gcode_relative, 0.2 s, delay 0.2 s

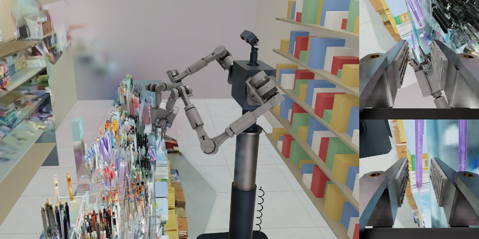R 473 -191 50, 0 0 -100, 98 -17 0, 25. L 470 83 233, 17 -64 -75, 91 -19 37, 26. Camera 556 1836 912, -10 -93 -34, -99 10 0

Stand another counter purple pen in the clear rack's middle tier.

T1 G91 G1 X0.3 Y0.2 Z-2.0 A0.0 B0.0 C0.0 S26.1
T2 G91 G1 X0.0 Y0.0 Z0.0 A0.0 B0.0 C0.0 S26.9
